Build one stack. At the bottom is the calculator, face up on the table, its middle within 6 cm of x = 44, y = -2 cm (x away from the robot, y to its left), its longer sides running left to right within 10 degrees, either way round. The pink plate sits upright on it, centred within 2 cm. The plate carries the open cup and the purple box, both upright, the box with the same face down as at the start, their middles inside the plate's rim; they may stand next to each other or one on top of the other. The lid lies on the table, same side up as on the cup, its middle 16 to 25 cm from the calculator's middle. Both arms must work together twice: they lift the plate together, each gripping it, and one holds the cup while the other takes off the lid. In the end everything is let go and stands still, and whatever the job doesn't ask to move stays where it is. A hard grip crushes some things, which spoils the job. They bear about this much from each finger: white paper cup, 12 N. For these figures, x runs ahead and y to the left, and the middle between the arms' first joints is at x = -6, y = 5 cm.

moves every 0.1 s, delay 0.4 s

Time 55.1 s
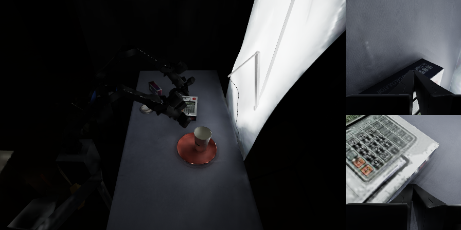C544 R516706456562571533556490418000 L525703505561574472575434491001

R493499493500497499506 L489503482499500501500
R492499493500498500506 L489503483
R492499493501497500506 L489502483499500501500
R492499493501497500505 L489502483499499500505
R492498492500497500505 L489502483499499500505
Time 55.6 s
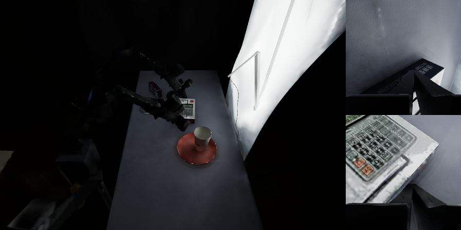C544 R513706450561571535558490419000 L520703499562574474575434493001

R491499493500497500506 L488502483499500501505
R492499493500497500506 L489502484499500501505
R493499495501497500506 L489502485499500501505
R495499498501498499506 L492502488499500501505
R495498499501498499506 L493502489500501501505
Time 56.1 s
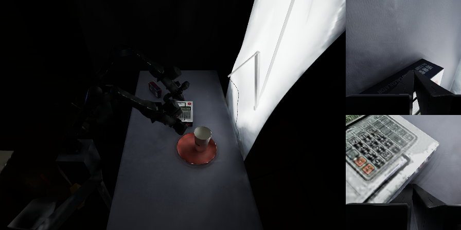C544 R510706444560571536560490421000 L516703493563574475575434496001

R494499498500498500506 L493502489500501500505
R494499498500498500506 L492502488499501500505
R495499498500498500506 L492501489499500500505
R495499499501497500506 L492501490499500501505
R495499499501498500506 L493502490499501501505
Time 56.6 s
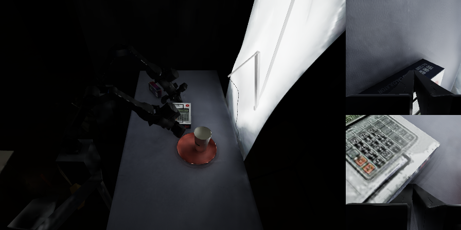C544 R507706440560571537561490422000 L513703489563574477576435497001

R496498500501498500506 L494502490499501501505
R496498501500498500506 L494500491499501500505
R496499501500498500506 L495501492499501500505
R497498502501498499506 L495501492499501500505
R497498501501498499506 L495501491500501501505
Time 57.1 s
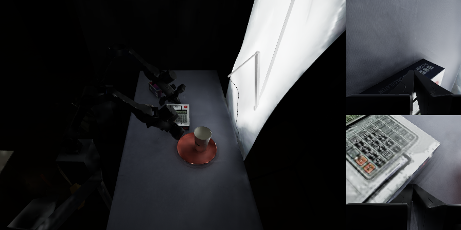C544 R505706437559571538562490423000 L510703486563574477575434498001

R496499501500498500506 L494501491499501501505
R496499502500498500505 L495501491499501501505
R497498501501498500505 L495501492499501500505
R497498501501498500506 L495501491500501500505
R497498502500498500506 L494502491499501501505
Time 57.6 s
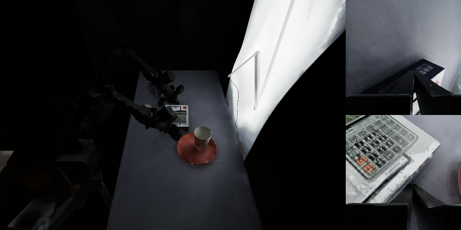C544 R504706435559571539563489423000 L508703484564574478575434498001

R497499501500498500506 L495501492499500501505
R497499502501498500506 L494501492499501501505
R497499503501498500506 L496502493500501500505
R498499504500499500506 L498501495500501500505
R499498505501499499506 L498502495499501501505
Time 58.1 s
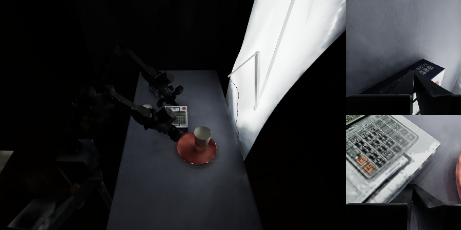C544 R502706433558571539564489424000 L507703482564574478575434499001

R499499505501499500505 L498501495499502501505
R499498505501498500506 L498501495499502500505
R500498505500498500506 L498501495499501500505
R500498504500498499506 L498500495499501500505
R500497504501499499506 L498501495500501501505
